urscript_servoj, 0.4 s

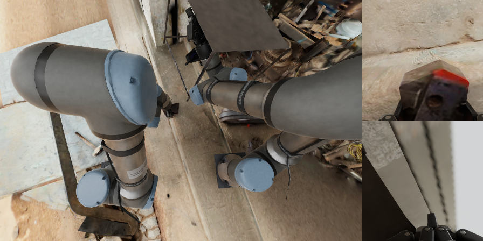R joints -64 -108 -128 -83 -100 26, 591 -82 641, 59 49 64, -76 61 23, 0. L joints -101 -124 -137 -5 77 252, 373 10 181, 3 -24 -97, 99 10 0, 71. Camera 81 -1 1054, 24 -5 -97, -7 -100 4
servoj([-1.1095, -1.8935, -2.2316, -1.4430, -1.7488, 0.4498]) # right
rq_move(254) # right
servoj([-1.7600, -2.1629, -2.3906, -0.0858, 1.3370, 4.4032]) # left
rq_move(47) # left

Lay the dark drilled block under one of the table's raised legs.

servoj([-1.1105, -1.8941, -2.2279, -1.4375, -1.7462, 0.4502]) # right
servoj([-1.8880, -2.2254, -2.2383, -0.1916, 1.3324, 4.4744]) # left
rq_move(164) # left
